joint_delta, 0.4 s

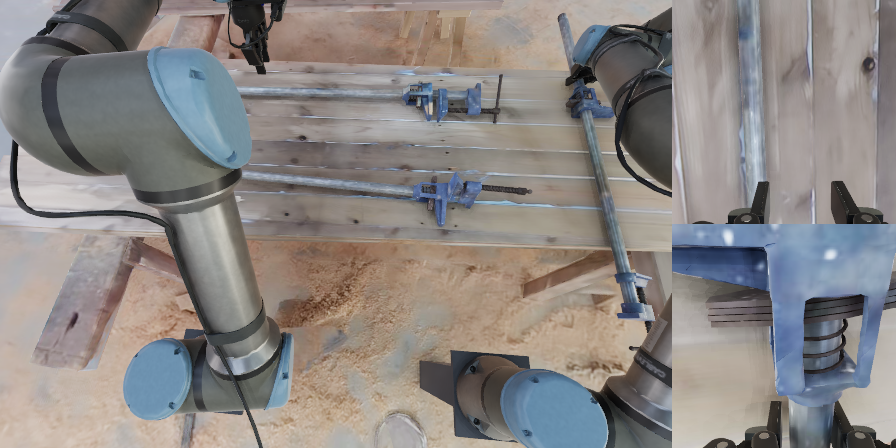R joints -106 -148 -55 -52 104 167, 832 -603 20, 29 19 -94, -2 98 19, 33. L joints -82 -128 -64 -83 91 99, 732 267 150, -10 -2 -100, -100 2 10, 44. Camera 67 -1 758, 36 7 -93, 8 -100 -4

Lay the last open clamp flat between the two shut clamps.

R501497501503500501467 L500500500500500500499
